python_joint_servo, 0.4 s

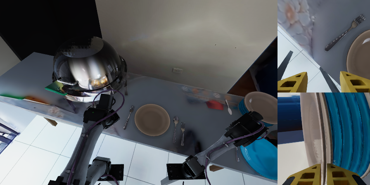R joints -60 127 71 43 0 90, 304 -745 98, 50 -84 -23, -12 20 -97, 3. L joints -9 60 61 -67 0 -46, 225 193 191, 40 -6 -91, 53 -80 29, 36. Camera -115 68 850, 63 -3 -77, -2 -100 3
right.servo_j([-1.045, 2.225, 1.233, 0.757, -0.005, 1.571])
right.gripper.move(0.003)
left.servo_j([-0.162, 1.042, 1.061, -1.167, -0.005, -0.795])
left.gripper.move(0.036)

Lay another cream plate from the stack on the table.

right.servo_j([-1.052, 2.091, 1.166, 0.748, -0.028, 1.563])
right.gripper.move(0.000)
